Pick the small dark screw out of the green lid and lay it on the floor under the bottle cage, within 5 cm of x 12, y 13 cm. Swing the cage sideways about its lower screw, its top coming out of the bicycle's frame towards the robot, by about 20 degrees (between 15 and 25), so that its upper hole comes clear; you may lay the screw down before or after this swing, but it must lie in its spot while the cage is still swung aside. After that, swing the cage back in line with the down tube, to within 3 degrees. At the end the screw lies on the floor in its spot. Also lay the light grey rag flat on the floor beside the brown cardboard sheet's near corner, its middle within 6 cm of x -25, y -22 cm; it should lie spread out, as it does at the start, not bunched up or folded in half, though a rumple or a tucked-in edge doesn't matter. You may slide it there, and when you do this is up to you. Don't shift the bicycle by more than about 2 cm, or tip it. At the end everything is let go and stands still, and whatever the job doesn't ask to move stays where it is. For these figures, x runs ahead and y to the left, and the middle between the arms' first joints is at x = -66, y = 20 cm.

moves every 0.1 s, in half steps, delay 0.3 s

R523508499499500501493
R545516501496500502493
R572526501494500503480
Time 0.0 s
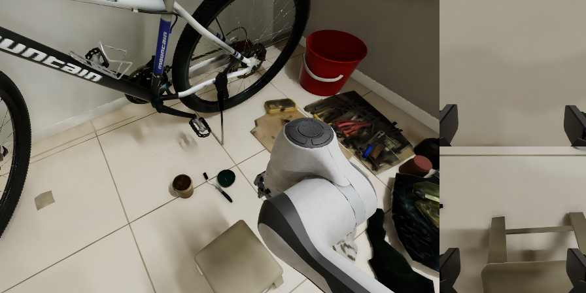C555 R533650302502600500551499414085e592566199 L401652229500600499548499412085e457566126

R595536497492500503486
R606540494493500502487
R607540490493498502486
R606538485493498502486
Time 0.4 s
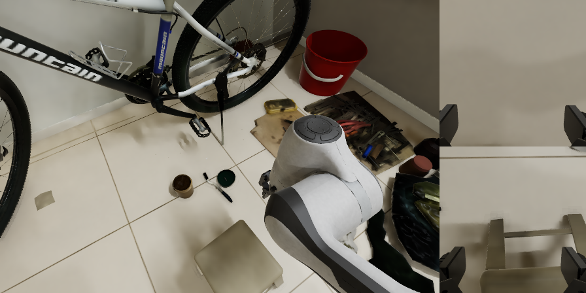C555 R539652303500600497550497414065e592566199 L401652229500600499548499412085e457566126

R601536484493498502487
R600538486493498502486
R600540486493498502486
R597540486493498502488
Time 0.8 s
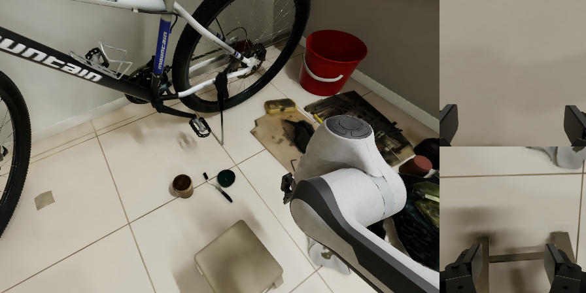C555 R554657304498600492549494413051e592567198 L401652229500600499548499412085e457566126

R594546486493498502488
R591552486493496502488
R587558488493496502488
R582568491493498502489
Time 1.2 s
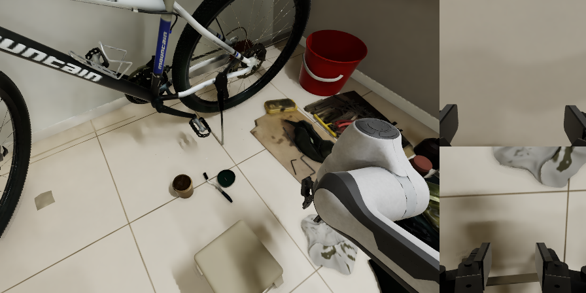C555 R568662304495599488548492413037e592567197 L401652229500600499548499412085e457566126

R579578494492498500491
R576584494490498499491
R571594494489496498494
R566600493490496496494
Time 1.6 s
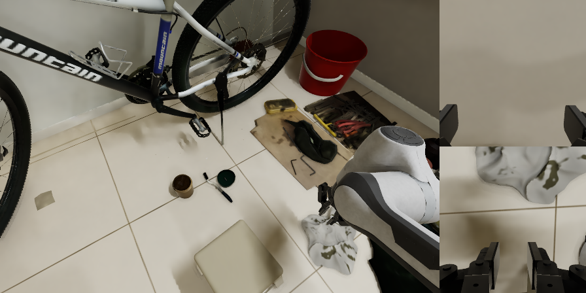C555 R579668302492599486548492413016e592567197 L401652229500600499548499412085e457566126

R562602492490496496494
R556606489490496496500
R552608488489496498500
R549608485489496498500
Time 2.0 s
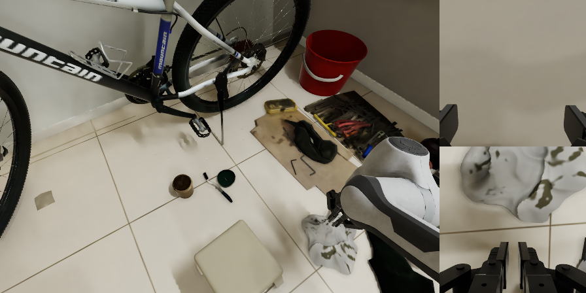C555 R588679302491598484548490413010e591564205 L401652229500600499548499412085e457566126

R547606484490496496493
R542600484491496498493
R535590486491496498494
R525576488493496499500
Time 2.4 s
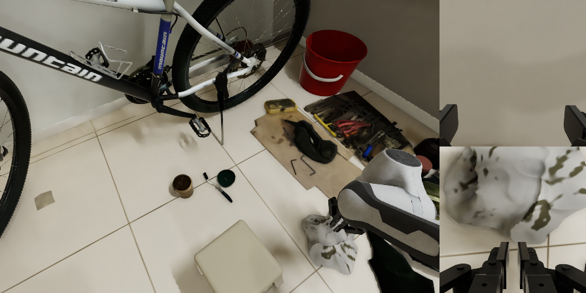C555 R594692301490598481547488413009e589560217 L401652229500600499548499412085e457566126

R515560489493498502500
R510552492493498502500
R508544494494498503490
R510538495
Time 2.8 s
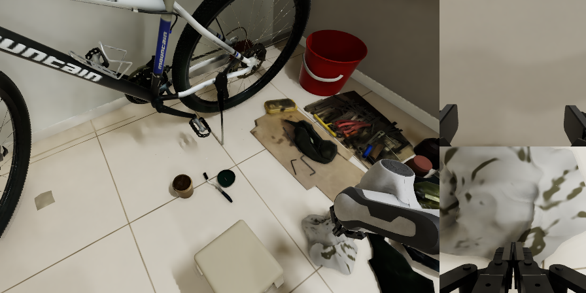C555 R599703300492597479548486413002e588559229 L401652229500600499548499412085e457566126

R511536497
R511534497
R511534497
R511534497
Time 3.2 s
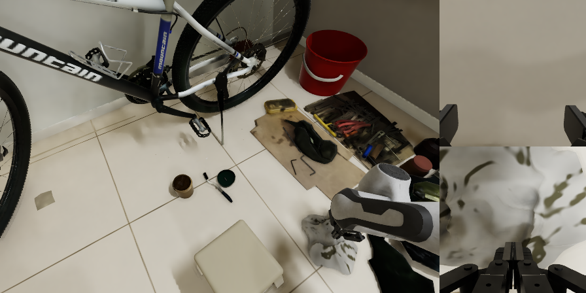C555 R599707299491597479548486414001e586559235 L401652229500600499548499412085e457566126

R510528498
R508524497
R507518498
R506514500
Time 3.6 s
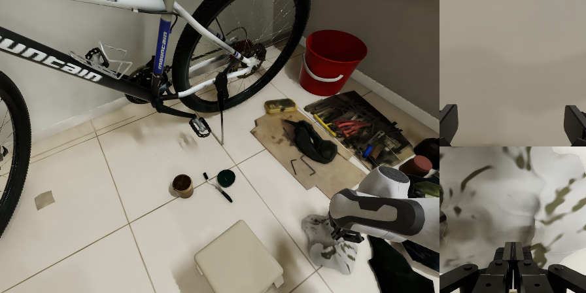C555 R600709299490597479548486414001e586559238 L401652229500600499548499412085e457566126

R506514500
R506514500
R507512501
R507510501
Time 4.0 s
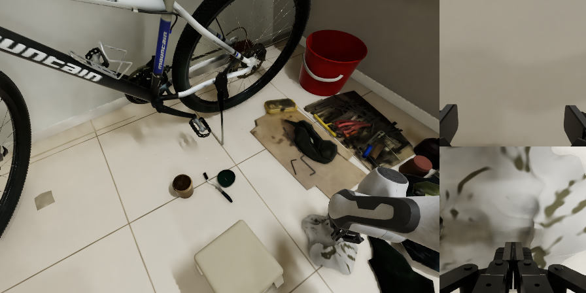C555 R600710299490597478548486414001e585559240 L401652229500600499548499412085e457566126

R506506500
hold
hold
R497496500
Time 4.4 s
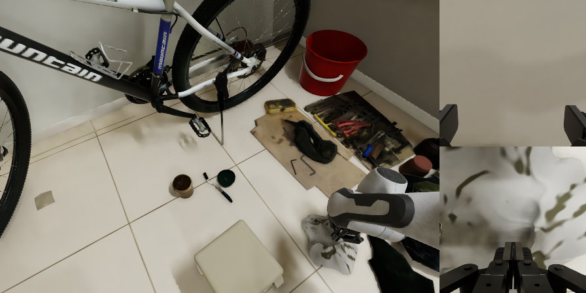C555 R601712299491597477549484414001e584559243 L401652229500600499548499412085e457566126

R497496500
R497496500
R496496499
R496496499
R496496499
R496496499
R496496499
R496496499
R496496499
R496496499
R496496499
R496496499
R496498499
R497500497
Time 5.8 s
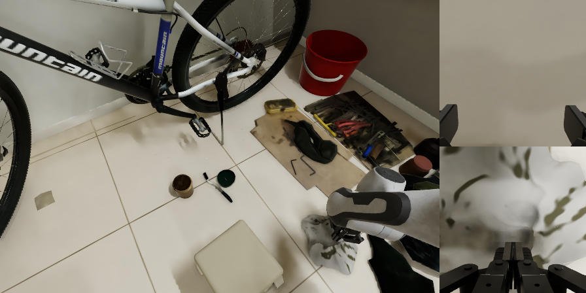C555 R601712299491597477549484414001e584559244 L401652229500600499548499412085e457566126

R497500494
R497502494
R498500496
hold
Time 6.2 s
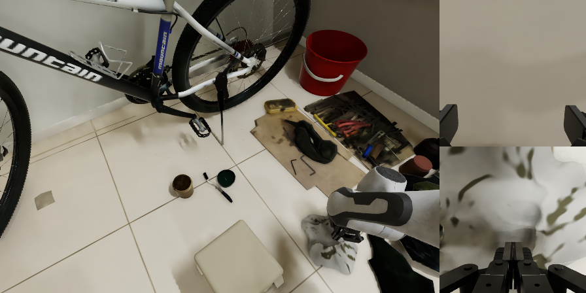C555 R601712299491597477549485414001e584559243 L401652229500600499548499412085e457566126

R501506499
R503512500
R503514500
R506520503
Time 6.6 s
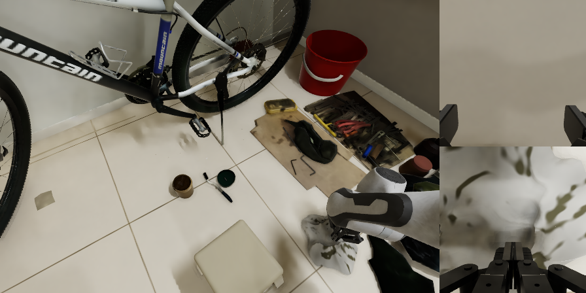C555 R601712299491597477549484414001e584559243 L401652229500600499548499412085e457566126

R507526504
R510528504
R513534504497498494499
R514538502495498493499
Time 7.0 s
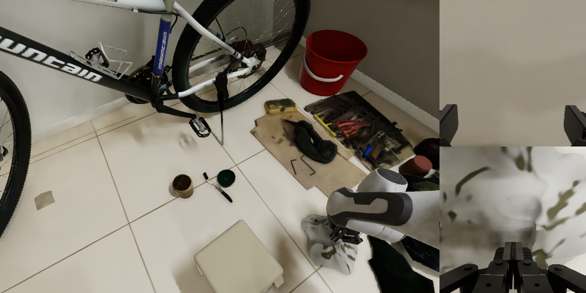C555 R600712299488597478548486413001e584559244 L401652229500600499548499412085e457566126

R517538502494496492499
R517542502494496489499
R517542505494494489499
R516540506495494490499
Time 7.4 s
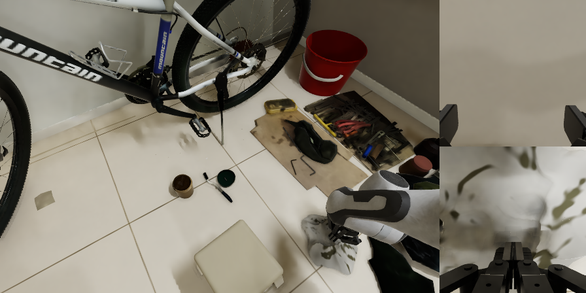C555 R599714298486597479547488413001e583559245 L401652229500600499548499412085e457566126

R516540506494494492499
R517540508494496492499
R520538508495496490499
R522540509494496489499
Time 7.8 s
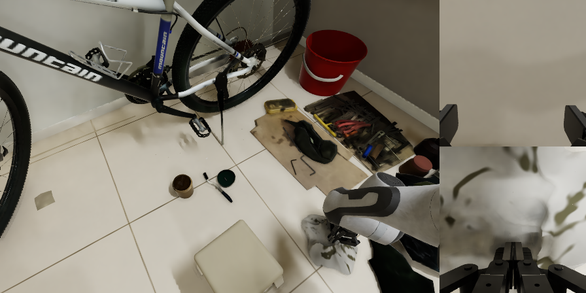C555 R599716298486597479548488413001e582560249 L401652229500600499548499412085e457566126

R500500500500500500499
R500500500
hold
hold
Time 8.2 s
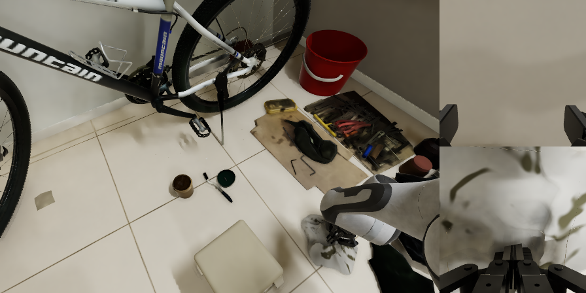C555 R599718298486597479547488413001e581561252 L401652229500600499548499412085e457566126

hold
R483502509
R468502520
R444504535
R423506549
R433508547
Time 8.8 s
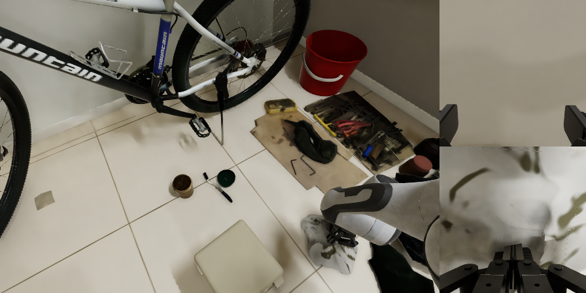C555 R598718298486597480547489412001e580561252 L401652229500600499548499412085e457566126

R434512551
R434516554497502494499
R450522546495502493499
R446528548494502492499
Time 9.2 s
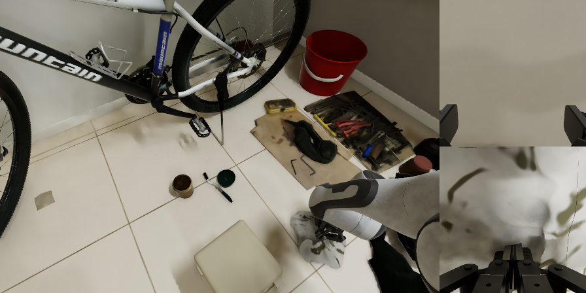C555 R587717304484597481549491413001e577561253 L401652229500600499548499412085e457566126

R441534552492502490499
R453536546492502490499
R446540551491502492499
R437540554491502492499
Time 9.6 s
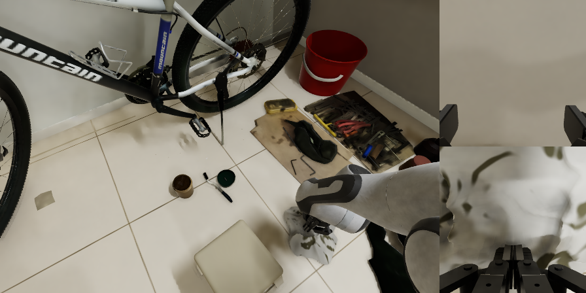C555 R577717309482597483548493413001e574561255 L401652229500600499548499412085e457566126

R448540548491502492499
R440540551492502490499
R433542553494502492499
R443542545493502493499
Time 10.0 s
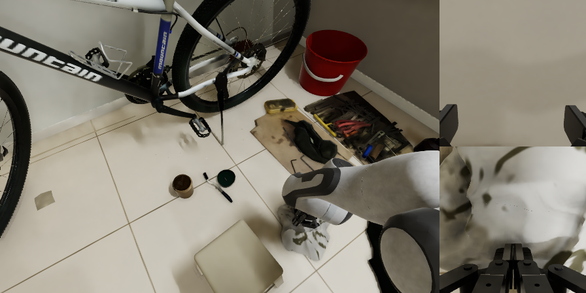C555 R568718315483597482548493413001e569563259 L401652229500600499548499412085e457566126

R436542550493502493499
R432544551491502492499
R440544545493502493499
R440546545493502493499
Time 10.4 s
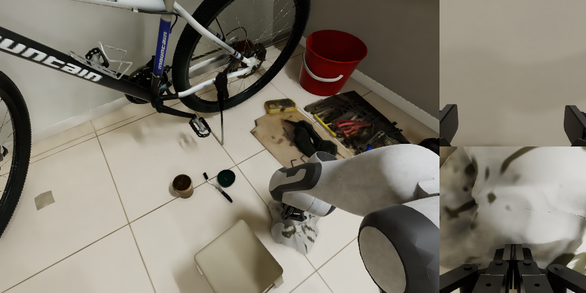C555 R559718321483597483548493413001e565564262 L401652229500600499548499412085e457566126

R444548541493502493499
R449548538494502492499
R453548533494502492499
R460548526493502493499
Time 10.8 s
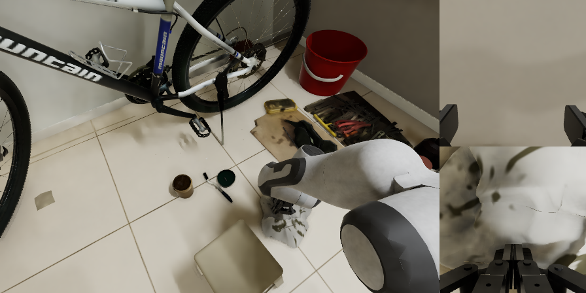C555 R551719327483597482548492413001e561566265 L401652229500600499548499412085e457566126

R466548523493502493499
R471546520493504493499
R471546520494504495499
R471548517494504495499
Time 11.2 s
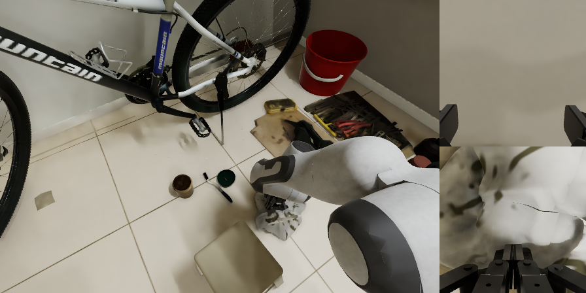C555 R546719331484597482549492413001e559568267 L401652229500600499548499412085e457566126

R470548518495502493499
R470550516494502492499
R474550514494502492499
R478550509493502493499
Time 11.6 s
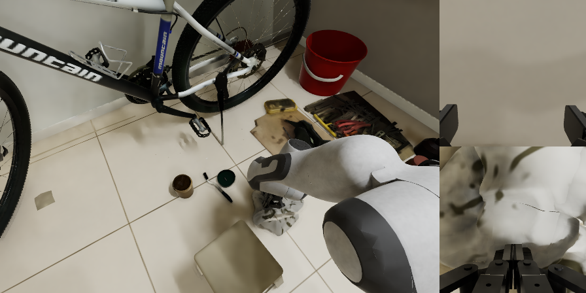C555 R544719332483597482548492413001e558569268 L401652229500600499548499412085e457566126

R483550506493502493499
R487548505493502493499
R500500500500500500499
hold
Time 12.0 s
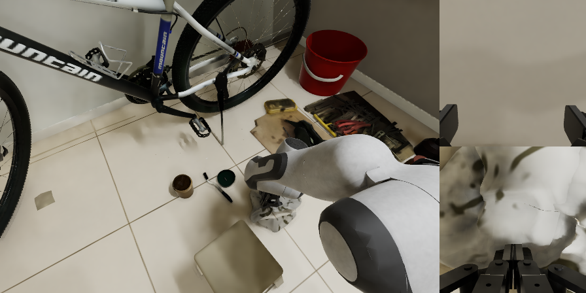C555 R542719333484597482548492413001e557569269 L401652229500600499548499412085e457566126

hold
R500504497
R500508494
R500508494
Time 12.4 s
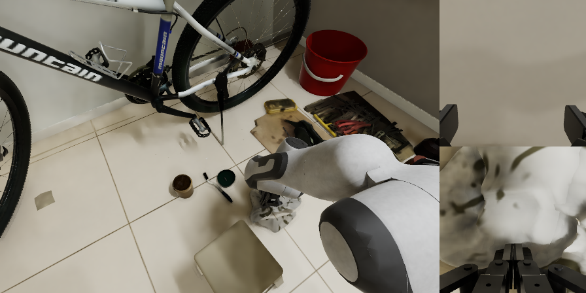C555 R542718334483597483548493413001e557569269 L401652229500600499548499412085e457566126

R500508494
R498508496
R498506496
R499506499
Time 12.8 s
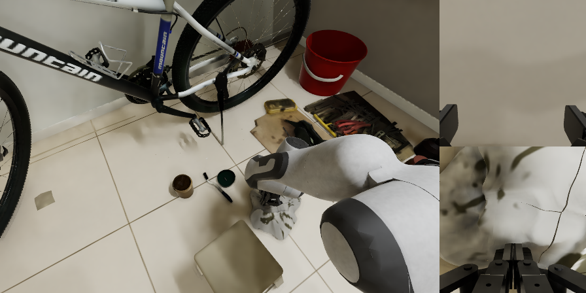C555 R542718334483597482548492413001e557569269 L401652229500600499548499412085e457566126

R499506499
R500506500
R500506500
R500504500
R501504501
R501504501
R501504501
R501504501
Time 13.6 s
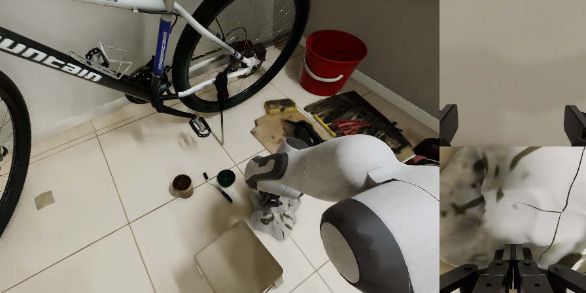C555 R542719333483597482548492413001e557569268 L401652229500600499548499412085e457566126

R501504501
R500504503
R500504503
R500504503
R500504503
R502502504
R502502504
R502502504
R497486506500508497499
R493470510501516496499
R487442515501530493514
R481414521502540491506
R469406525502546491509
R461404524503548494500
R457418523503548494506
R459434525504550493500
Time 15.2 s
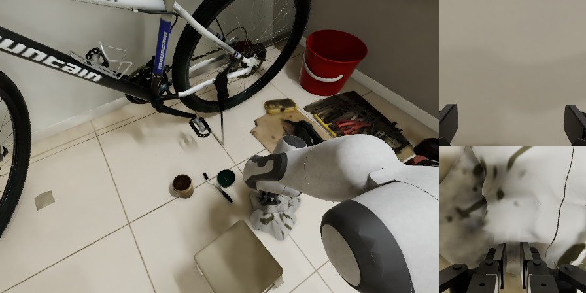C555 R541715336485598484532490406008e558568267 L401652229500600499548499412085e457566126

R459450527502550491507
R459460530502550491500
R456468536502550491507
R458474540504550490500
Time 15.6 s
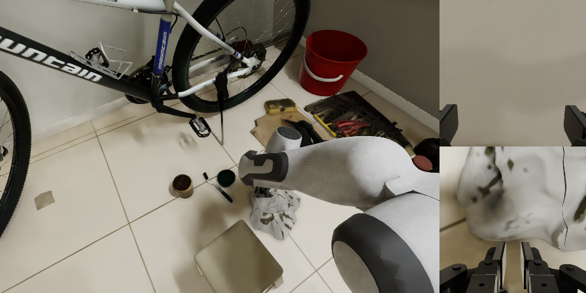C555 R534708341486598489507490401014e558566263 L401652229500600499548499412085e457566126

R458482546504550487507
R458490549504550487500
R457494553505550486506
R459496554505548486500
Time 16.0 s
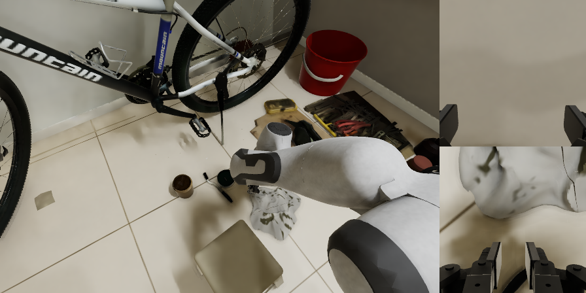C555 R527705345486599492481490402022e555567263 L401652229500600499548499412085e457566126

R457496556505550486506
R456494557505550486500
R456496557505550486506
R454496556504550487500
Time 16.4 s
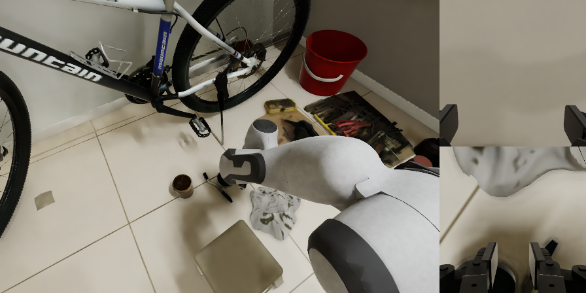C555 R520706350490599495457491410028e550569266 L401652229500600499548499412085e457566126

R457500553504546487505
R463502550502540489500
R468500544504534490500
R478496536502526491500
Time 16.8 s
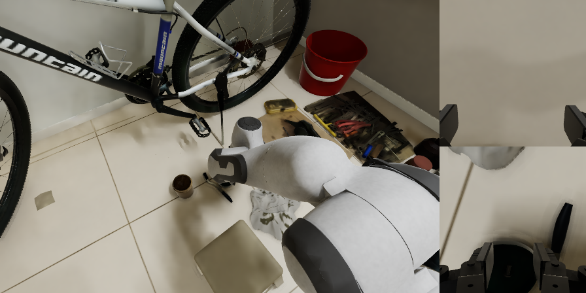C555 R513708356495600498435495424034e543574269 L401652229500600499548499412085e457566126

R483492530503520494500
R486488525503516494500
R487486523503514497500
R485486522503512497500
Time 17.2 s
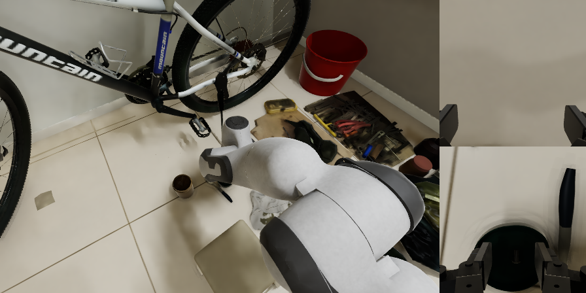C555 R509712361498600498426498433036e538578272 L401652229500600499548499412085e457566126

R484486521503512497500
R482488519503514497500
R482484516503512497500
R487480515503510500500
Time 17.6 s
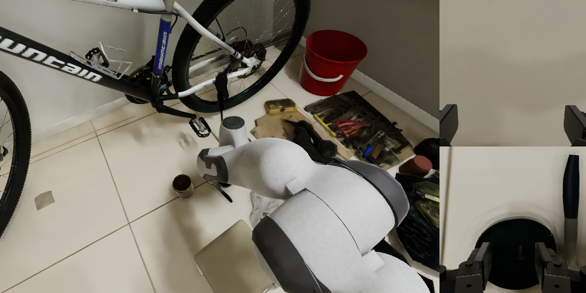C555 R509714362499600499423499436036e536581273 L401652229500600499548499412085e457566126

R488476513503506500500
R491474513503506500500
R491472510503506500500
R491472510503506500500
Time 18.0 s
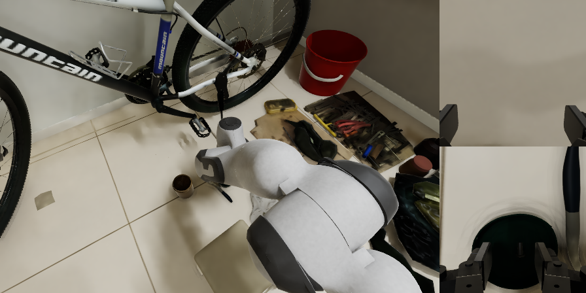C555 R508716363500600499421500438036e534582274 L401652229500600499548499412085e457566126

R493474507
R494480503
R499488499
R501492496
